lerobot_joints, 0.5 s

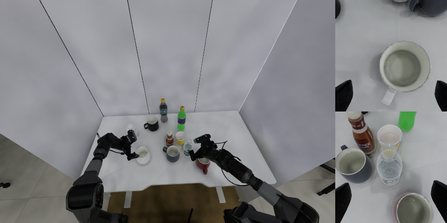R joints 38 69 -55 -15 38 22, 291 -137 202, 64 28 -72, 39 -92 -1, 99. L joints 3 90 -69 -29 62 80, 344 235 133, 24 -41 -88, -90 -43 -4, 99. Camera -77 25 891, 69 -1 -72, -4 -100 -3
{"right_j1.pos": 38.1, "right_j2.pos": 68.7, "right_j3.pos": -55.1, "right_j4.pos": -15.4, "right_j5.pos": 38.5, "right_j6.pos": 21.5, "right_grip.pos": 99, "left_j1.pos": 3.0, "left_j2.pos": 90.1, "left_j3.pos": -69.1, "left_j4.pos": -28.5, "left_j5.pos": 62.1, "left_j6.pos": 80.3, "left_grip.pos": 99}

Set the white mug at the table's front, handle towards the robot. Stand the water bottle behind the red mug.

{"right_j1.pos": 38.9, "right_j2.pos": 69.0, "right_j3.pos": -54.8, "right_j4.pos": -17.6, "right_j5.pos": 37.8, "right_j6.pos": 24.0, "right_grip.pos": 100, "left_j1.pos": 4.8, "left_j2.pos": 90.4, "left_j3.pos": -67.8, "left_j4.pos": -31.2, "left_j5.pos": 64.9, "left_j6.pos": 83.9, "left_grip.pos": 100}
